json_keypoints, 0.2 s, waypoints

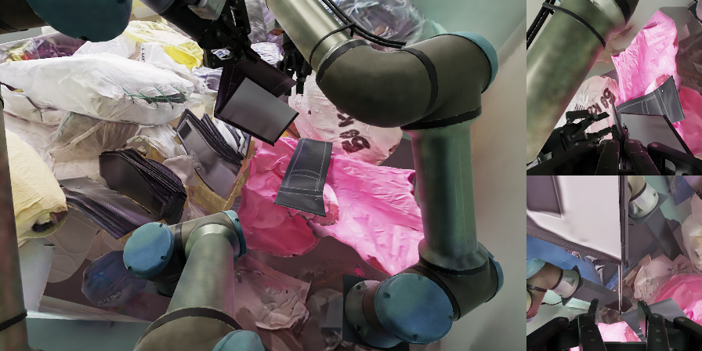R 479 28 430, -74 -11 -66, 43 68 -59, 46. L 336 104 608, 40 -51 -76, -75 29 -59, 3. Camera -89 -19 867, 52 14 -84, 21 -98 -3
{"right": {"points": [567.5, 41.2, 509.6, 464.5, 5.1, 449.6, 492.9, 50.4, 410.3]}, "left": {"points": [288.2, 165.2, 699.4, 327.2, 107.8, 600.8, 344.8, 100.9, 614.5]}}

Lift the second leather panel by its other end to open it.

{"right": {"points": [551.2, 38.8, 490.3, 447.5, 2.0, 432.1, 474.9, 46.7, 392.3]}, "left": {"points": [287.9, 165.0, 699.3, 328.6, 107.3, 601.8, 343.7, 101.4, 613.6]}}
